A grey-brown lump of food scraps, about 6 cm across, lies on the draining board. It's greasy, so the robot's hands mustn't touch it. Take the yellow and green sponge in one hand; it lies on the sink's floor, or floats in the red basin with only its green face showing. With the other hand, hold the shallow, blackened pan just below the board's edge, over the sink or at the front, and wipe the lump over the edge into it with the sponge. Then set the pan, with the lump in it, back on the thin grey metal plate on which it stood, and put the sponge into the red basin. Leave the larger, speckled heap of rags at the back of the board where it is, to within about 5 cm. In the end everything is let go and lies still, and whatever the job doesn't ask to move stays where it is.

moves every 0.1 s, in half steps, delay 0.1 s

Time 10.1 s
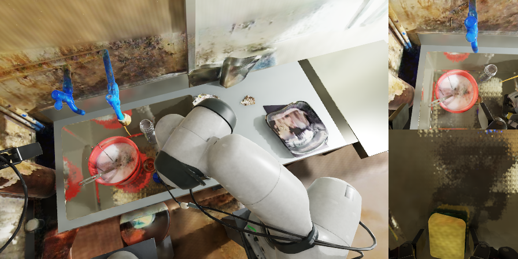C569 R502782300520596479505520598056e503610285 L400618281486588546595498531089e463570144

R502500500500500500460
R502500500500500500460
R497484504500500500460
R494466509500500500460
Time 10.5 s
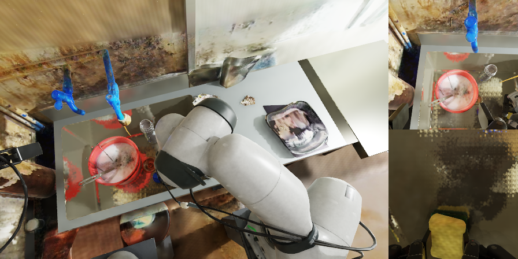C569 R501782300520596479505520598042e503608285 L400618281486588546595498531089e463570144

R489440514
R489426516
R492440511
R497458507
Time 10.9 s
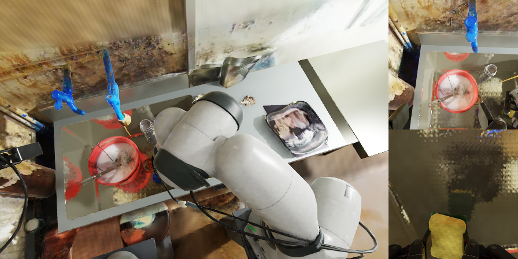C569 R499771303519596479505521598042e504600283 L400618281486588546595498531089e463570144

R503486505
R504496503
hold
hold
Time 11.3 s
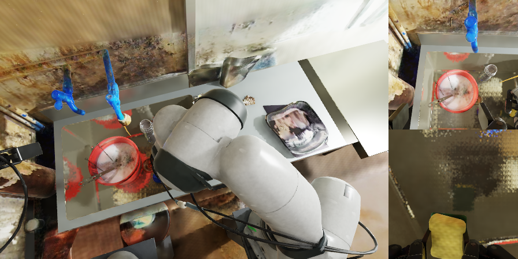C569 R498767304520596479505521598042e505596282 L400618281486588546595498531089e463570144

hold
R495482505501500506490
R490464508504500513490
R479424514507500530490
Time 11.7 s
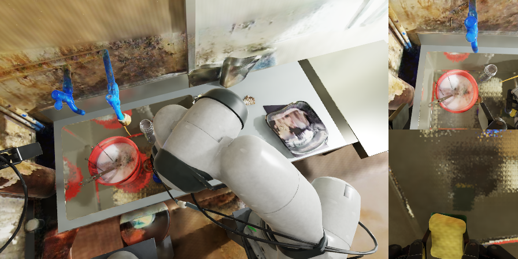C569 R498765304518596480504520598042e507594283 L400618281486588546595498531089e463570144

R474402518507500540490
R474386519508500544490
R475386522508500542490
R476384520509496536490 L522510502498500498500
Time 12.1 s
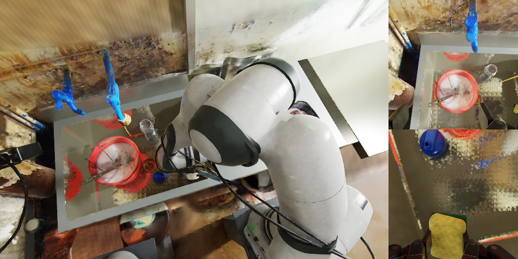C569 R492745309493599486500514599042e526577289 L400618281486588546595498531089e463570143

R478378520509492530490 L544522502496500497500
R489370524508488520490 L588542507493500495493
R497366524510484512490 L614554510489498492494
R516370525509480498490 L632562515488500490490
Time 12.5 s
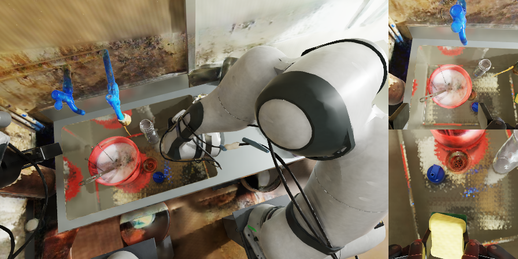C569 R489720315475596491491506599042e547561285 L412624282489590542595497531085e462571142

R527376528509476487490 L629562518490500490495
R553398541510474480490 L626564520490500488489
R571418552510472478490 L626566522490498488494
R592450562507470475490 L627566526490500486489
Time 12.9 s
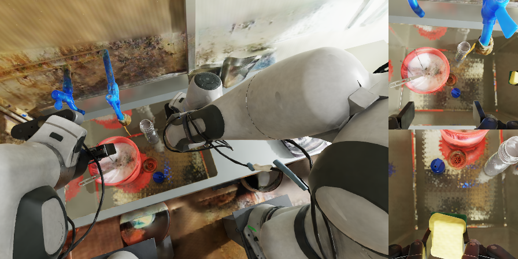C569 R498695323487599496470500595041e554547262 L442639285498594534594491532071e455566145

R595462567507470475490 L627566528490500486495
R601478570506470477490 L625566530492500486489
R603486566506470477490 L624566532492500486493
R603496570506470479490 L624568536493502484489
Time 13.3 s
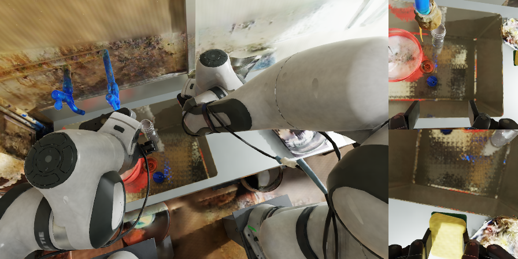C569 R516689335503600499452503588041e558546259 L465651290506596528594485532063e451555158

R598500576506470481490 L621570537491502484494
R596510581505470485490 L620568541491502484490
R598512584507470487490 L622568542493502482494
R593516587508468491490 L625564540493500482490
